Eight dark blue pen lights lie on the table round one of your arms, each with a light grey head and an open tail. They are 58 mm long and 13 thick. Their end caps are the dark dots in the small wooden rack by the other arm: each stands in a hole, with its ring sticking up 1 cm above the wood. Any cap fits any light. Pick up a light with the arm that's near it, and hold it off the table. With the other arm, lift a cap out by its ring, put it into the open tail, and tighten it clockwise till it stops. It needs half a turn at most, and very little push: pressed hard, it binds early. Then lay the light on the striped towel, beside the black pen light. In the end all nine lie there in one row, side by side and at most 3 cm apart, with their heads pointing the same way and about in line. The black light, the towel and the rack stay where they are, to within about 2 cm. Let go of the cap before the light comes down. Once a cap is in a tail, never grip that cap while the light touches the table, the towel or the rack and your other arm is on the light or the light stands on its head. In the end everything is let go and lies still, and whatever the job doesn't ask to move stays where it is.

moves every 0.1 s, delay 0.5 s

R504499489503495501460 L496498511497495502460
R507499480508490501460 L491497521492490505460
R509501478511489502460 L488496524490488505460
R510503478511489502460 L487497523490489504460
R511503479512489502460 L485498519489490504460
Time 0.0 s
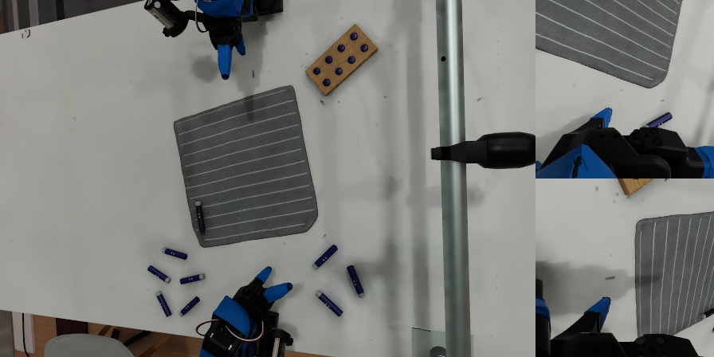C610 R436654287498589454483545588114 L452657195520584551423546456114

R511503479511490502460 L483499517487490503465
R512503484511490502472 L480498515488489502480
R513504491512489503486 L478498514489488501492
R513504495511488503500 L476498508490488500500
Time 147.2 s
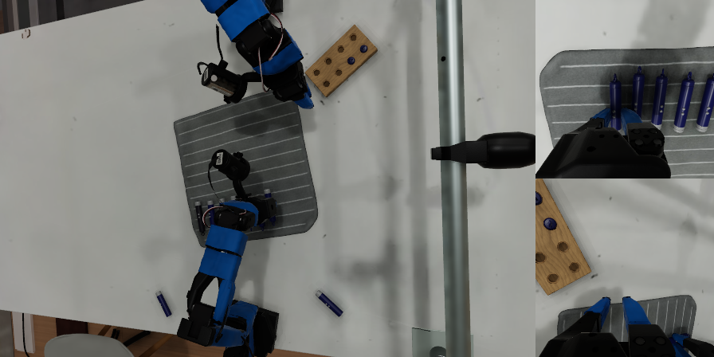C610 R468649266523590463472542586014 L443666222500600503597499522011

R500501502
hold
hold
R502501502501498501500 L506496500499503500514
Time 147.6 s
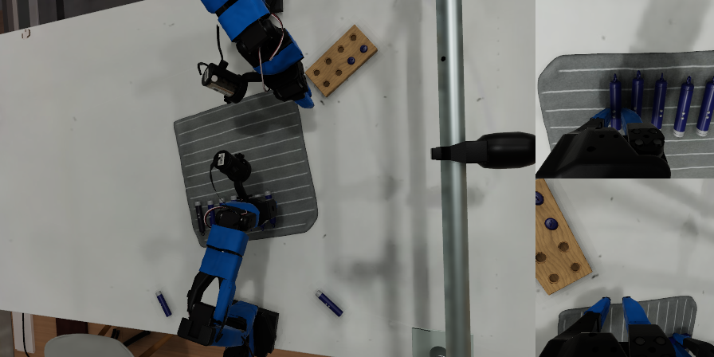C610 R469650266523590464471542586014 L443667221500600501598500522011

R504502504501495502500 L513492501498506500513
R504502504501493503500 L510487503500513500510
R504501503501493503500 L502484505503517499500
R504501503501494502500 L500486503503517499500
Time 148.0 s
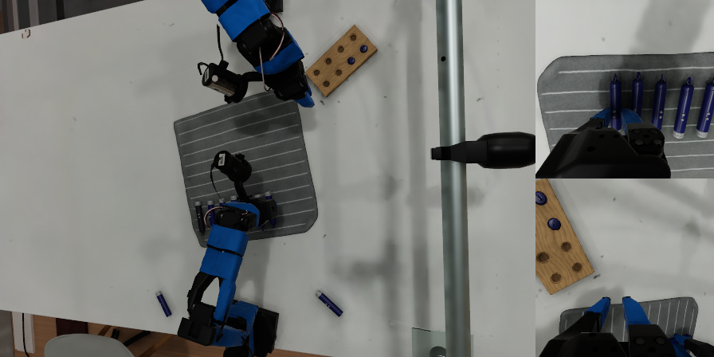C610 R469650267523591465470541586014 L443667221500600501597500522011

R504501504501494502500 L500486503503516499500
R504501504501493503500 L500487502501517500500
R504501503501493503500 L500487502501516500500
R504501503501494502500 L500491503502532499500
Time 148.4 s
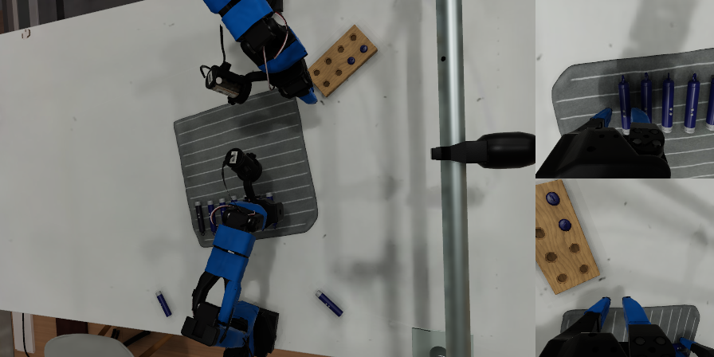C610 R470651269522592468462538584014 L447665220500600498599501510023

R504500503501494502500 L500495503502548499500
R504500504501493502500 L500497501501550499500
R504501503501493502500 L499498500501550499500
R504501504501493502500 L499498500501550499500
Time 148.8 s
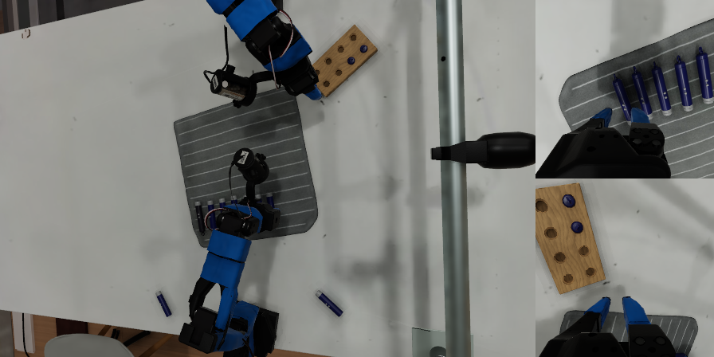C610 R471652270521594472453535581014 L447661220500600498599500485023

R504501504501494502500 L499498501501550499500
R504501504501494502500 L499498502502549499500
R503501504501493503500 L498498502502549499500
R503501503501493502500 L498498502501549499500
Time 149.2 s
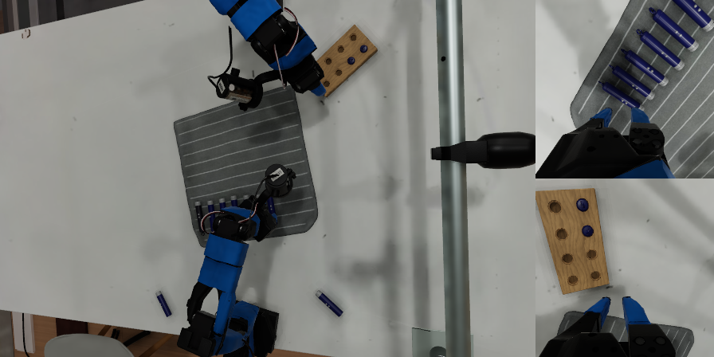C610 R473652272520595475444532576014 L447659221500600499566500425023

R504501503501493502500 L498498502501548499500
R504501504501493502500 L498498502501549499500
R504501504501493502500 L498498502502549499500
R503501504501494502500 L498499502502550499500
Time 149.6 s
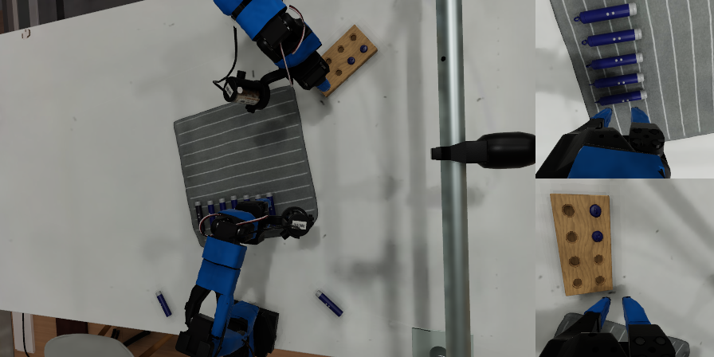C610 R474653274518596479435528571014 L448659220500600499493499400023

R503501504501494502500 L498499502501550500500
R503501504501493502500 L498499502501550500500
R504501503501493502500 L498499502501550500500
R504501504501493502500 L498499502500550500500
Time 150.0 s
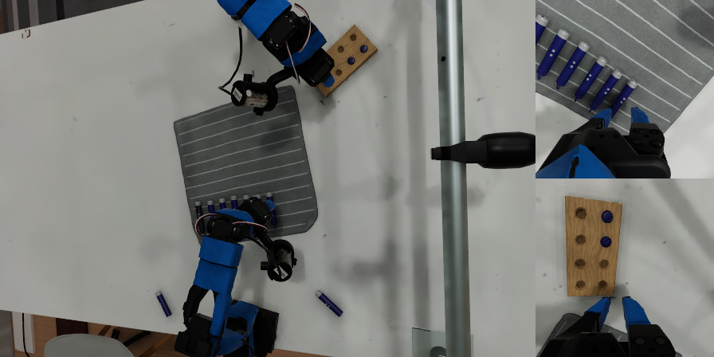C610 R475654276517597482427524564014 L448658220500600500425500434023

R503501504501493502500 L498498502500551500500
R503500503501494502500 L498498502501552500500
R503501504501494502500 L499498502501552500500
R504501504501493502500 L513499495501537500500
